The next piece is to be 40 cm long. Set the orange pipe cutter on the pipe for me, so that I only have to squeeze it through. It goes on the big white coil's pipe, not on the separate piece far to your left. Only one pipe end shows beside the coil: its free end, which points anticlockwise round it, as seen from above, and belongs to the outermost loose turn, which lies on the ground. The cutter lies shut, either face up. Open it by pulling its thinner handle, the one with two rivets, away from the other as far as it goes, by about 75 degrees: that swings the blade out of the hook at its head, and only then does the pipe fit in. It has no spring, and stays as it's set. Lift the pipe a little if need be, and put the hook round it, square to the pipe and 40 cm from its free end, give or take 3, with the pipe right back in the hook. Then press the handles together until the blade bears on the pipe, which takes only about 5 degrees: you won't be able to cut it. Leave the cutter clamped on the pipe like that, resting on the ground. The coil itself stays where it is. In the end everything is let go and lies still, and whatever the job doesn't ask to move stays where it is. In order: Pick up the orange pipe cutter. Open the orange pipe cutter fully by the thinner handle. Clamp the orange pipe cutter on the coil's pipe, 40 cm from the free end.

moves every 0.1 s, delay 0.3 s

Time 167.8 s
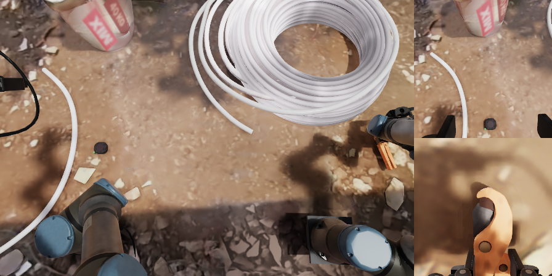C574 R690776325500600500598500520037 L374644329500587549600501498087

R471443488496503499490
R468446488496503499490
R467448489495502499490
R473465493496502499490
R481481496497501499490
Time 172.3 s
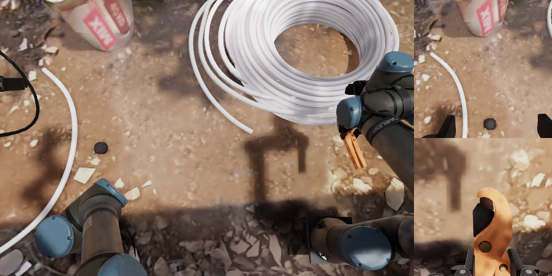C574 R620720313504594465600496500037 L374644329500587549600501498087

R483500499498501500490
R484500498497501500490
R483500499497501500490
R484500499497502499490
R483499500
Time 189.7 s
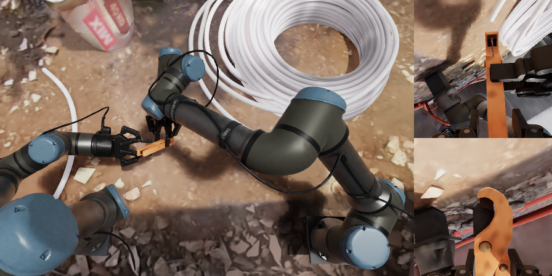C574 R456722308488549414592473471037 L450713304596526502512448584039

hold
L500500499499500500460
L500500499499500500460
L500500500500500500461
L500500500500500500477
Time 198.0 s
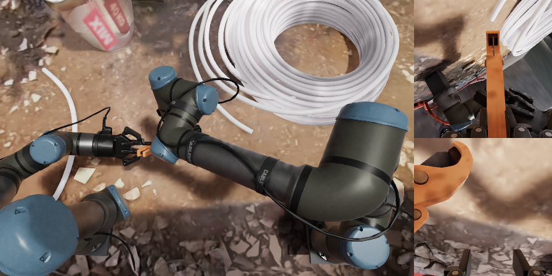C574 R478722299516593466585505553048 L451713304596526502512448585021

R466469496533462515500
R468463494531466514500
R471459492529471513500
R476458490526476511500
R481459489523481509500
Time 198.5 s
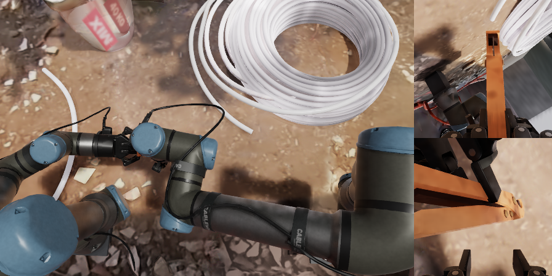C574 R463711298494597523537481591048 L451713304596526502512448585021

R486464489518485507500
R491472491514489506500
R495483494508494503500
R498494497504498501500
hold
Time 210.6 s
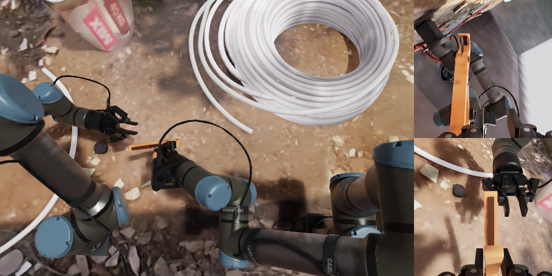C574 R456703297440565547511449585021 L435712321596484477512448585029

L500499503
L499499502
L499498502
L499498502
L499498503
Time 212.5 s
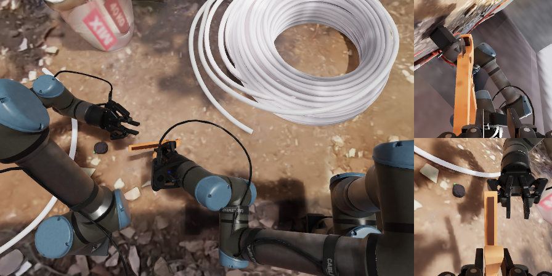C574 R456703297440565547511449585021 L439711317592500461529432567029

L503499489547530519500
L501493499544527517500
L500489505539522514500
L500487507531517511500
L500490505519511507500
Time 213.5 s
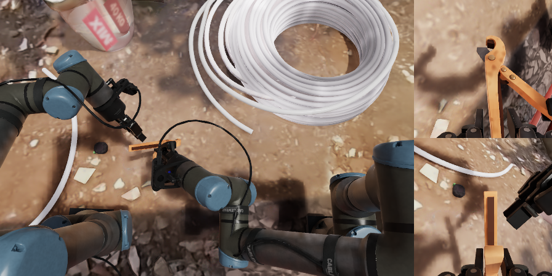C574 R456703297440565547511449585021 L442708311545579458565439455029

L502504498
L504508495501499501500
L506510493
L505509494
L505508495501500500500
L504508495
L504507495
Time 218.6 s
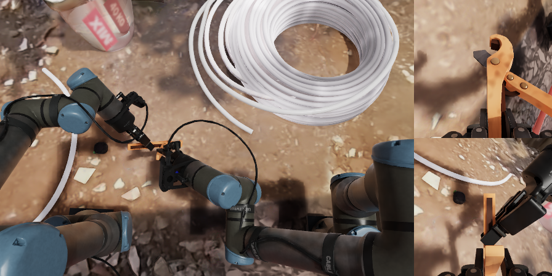C574 R458703297433559545511449585021 L447719305549576458559435451021

R502501499500498503490 L499502502499502497490
R503501499500498503490 L499501502499502497490
R502501500500497503490 L499501502500502497490
R503501500500497503490 L499501502500502497490
R502502499500498503490 L499501502500502497490
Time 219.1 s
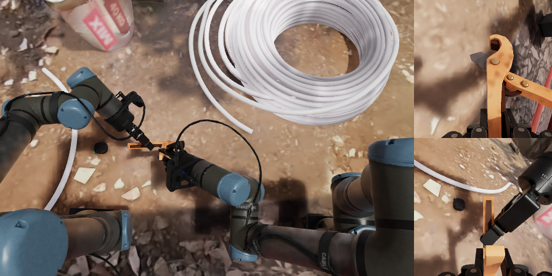C574 R459703297428554543511448585021 L447720306552572455553431450021

R503502499500498503490 L499501502500502497490
R502502499500498503490 L499502502500502497490
R503502500500498502490 L500502502500502497490
R503502499501498502490 L499501502500502498490
R503501500501498502490 L499501502500502498490
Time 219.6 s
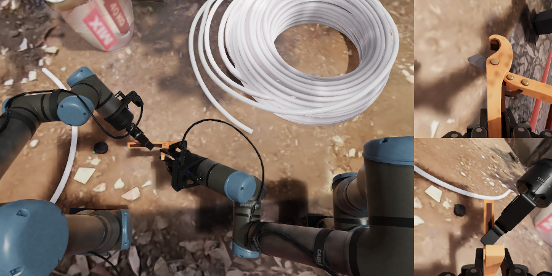C574 R460703297423550540511449585021 L447721306554569453547428449021

R503502500500498503490 L499501502500502498490
R502502500 L499501501499502498490
hold
L498501501
L498501502
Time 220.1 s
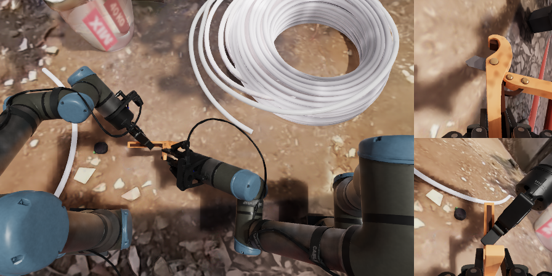C574 R461703297421547539511448585021 L447721307555567451543427448020

L498501502
L498501502
L498500502
L498500502
L498500502
R500501499500499500524 L498500502
R500501499500499500524 L498500502
R500501499500499500524 L498501502
R501503500500500499517
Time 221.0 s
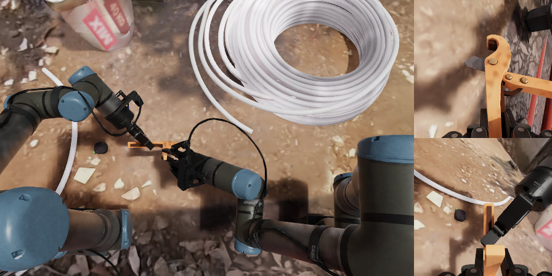C574 R462703297420546538511449585021 L448721306556566450542426448020

R501503500500500499505
hold
hold
hold
hold
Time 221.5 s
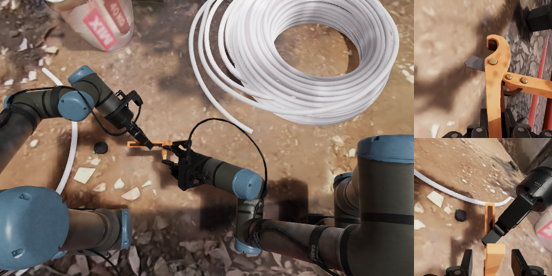C574 R462703296420546538510449585045 L447721307555567450542426448020

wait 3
R504498498
R507496497
R509493496
R508493496
R508493496
R507494497
R506495497
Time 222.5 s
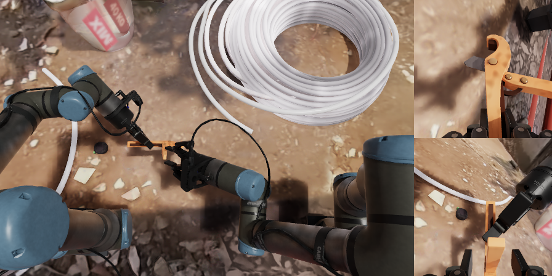C574 R464702295420547538510448585045 L447721307555567450542426448020

R505495497
R504495497
R504495498
R504497498
R504497498
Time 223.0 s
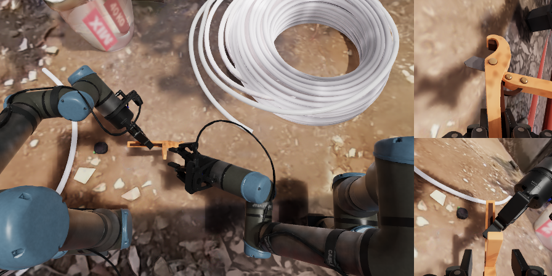C574 R467701294420547538510448585045 L447721307555567450542426448020

R503497498
R503496499
R503496499
R502497499
R502497499
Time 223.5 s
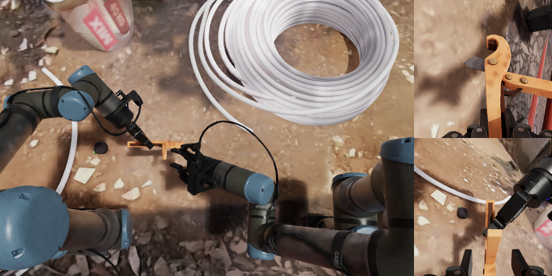C574 R469700293420547538510448585045 L447721307555567450542426448020

R502497499
R502497499
R502497499
R502497499
R502497498
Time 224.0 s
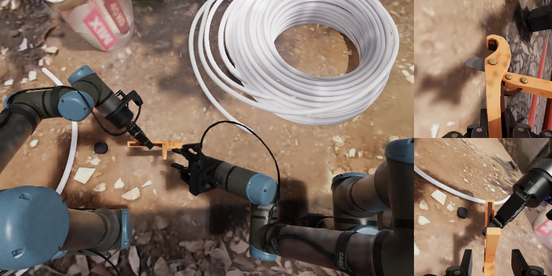C574 R470699293420547538510448585045 L447721307555567450542426448020

R502497498
R502497499
R502497499
R501498499
hold
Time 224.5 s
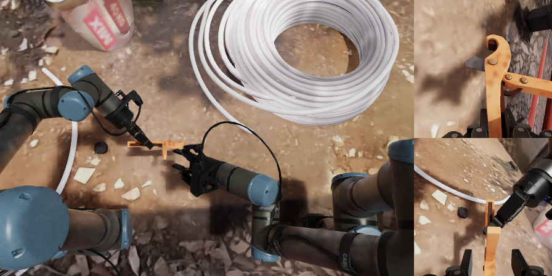C574 R471699292420547538510448585045 L447721307555567450542426448020

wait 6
R504504506499501500500
R515517521497504498500
R532536541493508495500
R551554558489513492500
R569566567485516491500
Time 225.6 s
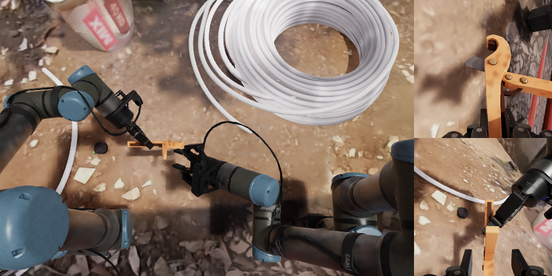C574 R473700294421547538511450586045 L447721307555567450542426448020

R585573568481519491500
R598575562479521493500
R606573551477523494500
R606567536477523496500
R598558522478522498500
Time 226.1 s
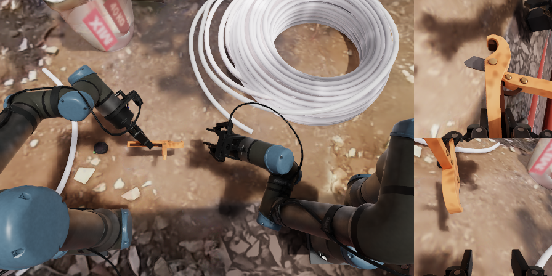C574 R506729322439567542529469591045 L447721307555567450542426448020

R585548511481519500500
R565535504486515501500
R541521500491510501500
R517509499496504500500
R504503499
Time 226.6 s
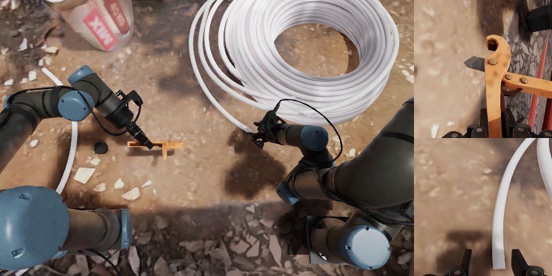C574 R548754332453581536557497582045 L447721307555567450542426448020

hold
hold
hold
hold
L500501501501500500490
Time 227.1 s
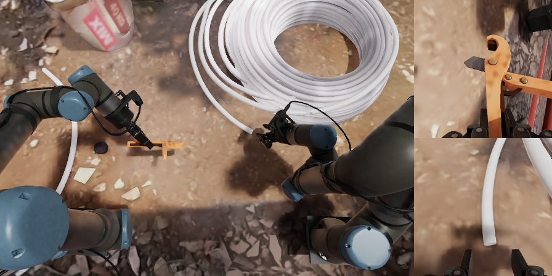C574 R552756332454582535560500580045 L447721307555567450542426448020

L499504506504502500490
L498508514508504499490
L497513522512507499490
L496517530515510499490
L495521537519513500490
L494523544521515500490
L495524550524516501490
L496523555526517501490
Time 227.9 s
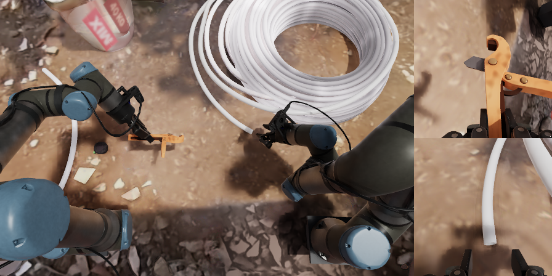C574 R553756332454582535560500580045 L446727316552574457535436432020

L497523559528519502490
L497521563528521502490
L499519566529522504490
L501516567530522505490
L503513567530521506490
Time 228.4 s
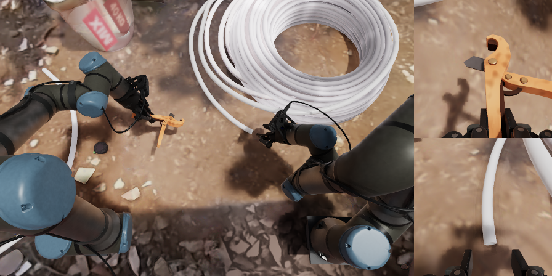C574 R553756332454582535560500580045 L444738344541589480510474404020

L504510566529521506490
L506506564529521507490
L507502560529521508490
L509499556528519509490
L509496552526517510490
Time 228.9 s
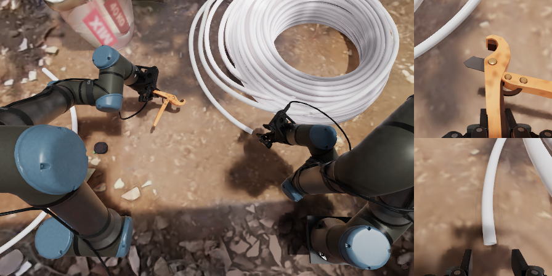C574 R553756332454582535560500580045 L445744372532594509480516403020

L510494547525516510490
L510492541523514509490
L510492535521513508490
L509491529518510508490
L508491523516509508490
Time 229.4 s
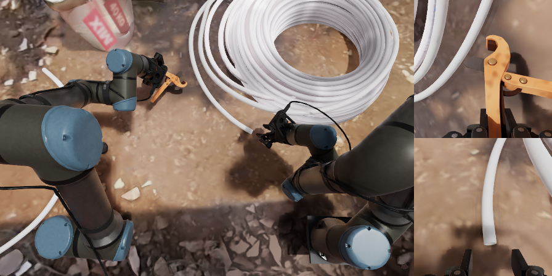C574 R553756332454582535560500580045 L450743398526587543447550431020

L507492518513506506490
L505494512510505504490
L503496508506503502490
L502498503502501501490
hold
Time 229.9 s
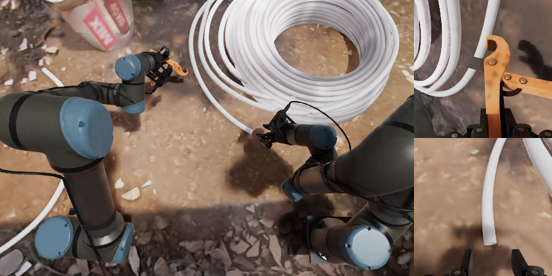C574 R553756332454582535560500580045 L453739408524577559434558452020

hold
L500498501
L500498501
hold
hold
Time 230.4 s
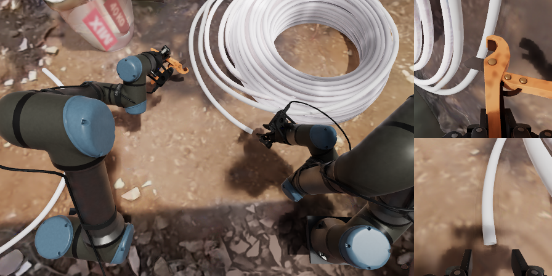C574 R553756332454582535560500580045 L454739409524576560433558453020

hold
R498501501
R494506503503499500500
R488512505507498501500
R483518505510498501500
R481520504511497501500
R482520502511497501500
R484519500511497501500
R487517498510498502500
R490513497508498502500
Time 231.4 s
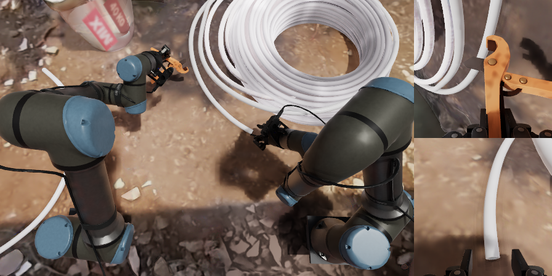C574 R546764334452576544557489581045 L454739409524576561433558453020

R495508497505499501500
R497503499
hold
hold
hold
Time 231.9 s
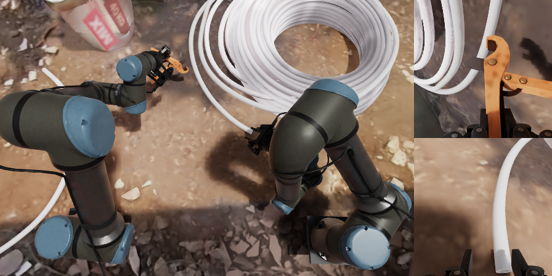C574 R542769333449570551556481581045 L454739409524576561433558453020

hold
R497503504500500500496
R495506509
R494509512
R494510512
R494510511
R494510511
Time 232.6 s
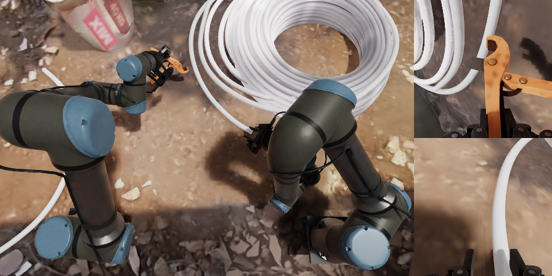C574 R540770336450569551556481581041 L454739409524576561433558453020

R495508510
R495509509
R495511509
R495513509
R497510507
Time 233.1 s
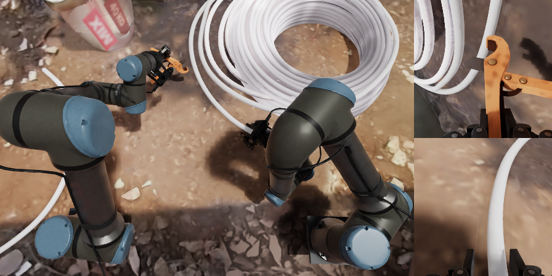C574 R538774341450569551556481581041 L454739409524576561433558453020

R498508504
R500504501
R500503500
R501501500500500500460
R501500500500500501460
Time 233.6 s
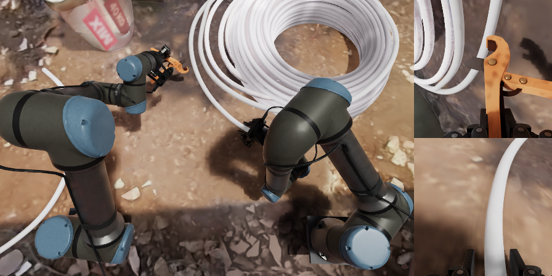C574 R536778343450569551556481581041 L454739409524576561433558453020

R500500500500500501460
R500500500500500500474
R500501500500500500477
R500501500500500500477
R500500500500500500477
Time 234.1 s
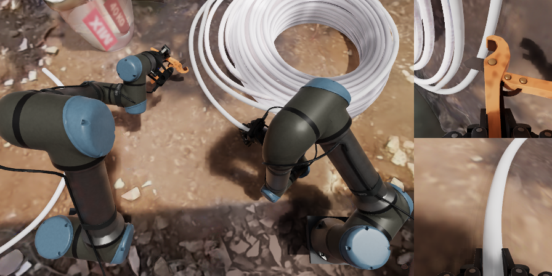C574 R536778343449569551556481581023 L454739409524576561433558453020

hold
hold
hold
hold
R498492496
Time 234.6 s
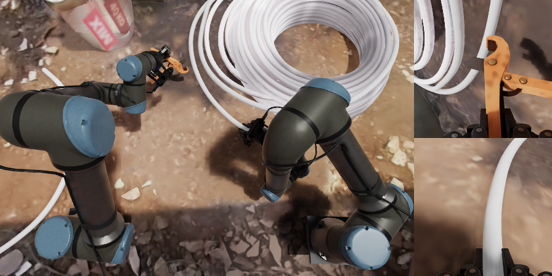C574 R536778343449569551556481581023 L454739409524576561433558453020

R496484493
R493471488
R491465487
R491461488
R492461490
R495466493
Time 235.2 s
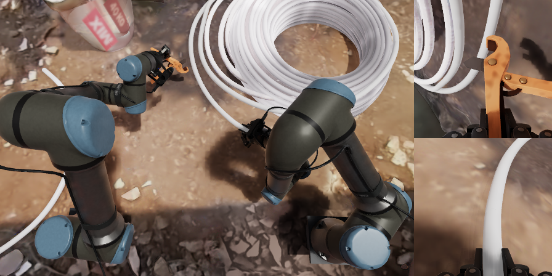C574 R534772340450570551556481581023 L454739409524576561433558453020

R496470495
R498484498
R499492499
hold
hold
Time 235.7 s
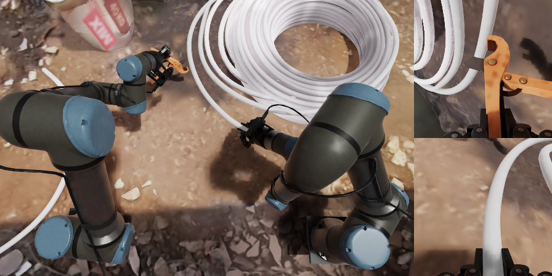C574 R532756337450569551556481581022 L454739409524576561433558453020

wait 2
L501502500501501501490
L502507499504501502490
L504514497507501503490
L505521493510500504490
L506522489512501505490
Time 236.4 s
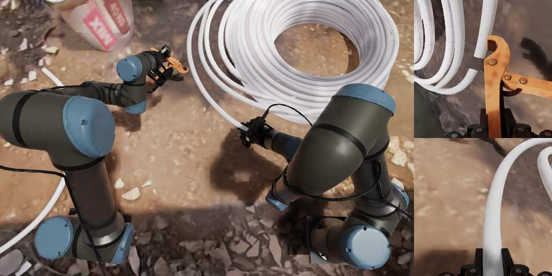C574 R532756337449569551556481581022 L454738409524575562432559455020

L506522486513501506490
L505520483512500506490
L504517483511500505490
L502513484509500503490
L501509488506500502490
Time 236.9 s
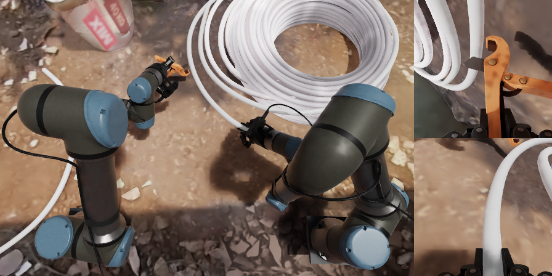C574 R532756337449569551556481581022 L456747405519563575428561468020

L500506493
L500504497
L500503499
L500503499
L500502499
